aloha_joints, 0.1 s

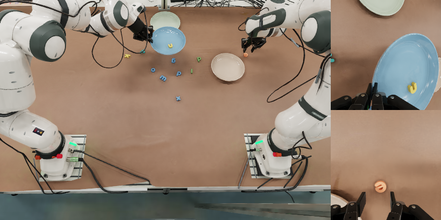R joints 3 24 -2 -121 1 145 2, 576 -503 52, -1 0 -100, -1 -100 0, 46. L joints -23 31 -10 -101 -38 142 -2, 573 83 145, 0 -52 -85, -1 -85 52, 5. Camera -264 29 1087, 40 -2 -92, -2 -100 1
[-0.394, 0.535, -0.170, -1.769, -0.660, 2.471, -0.033, 0.06, 0.056, 0.414, -0.028, -2.104, 0.018, 2.525, 0.033, 0.52]

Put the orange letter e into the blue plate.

[-0.394, 0.535, -0.170, -1.769, -0.660, 2.471, -0.033, 0.01, 0.052, 0.487, -0.027, -2.084, 0.021, 2.582, 0.028, 0.52]
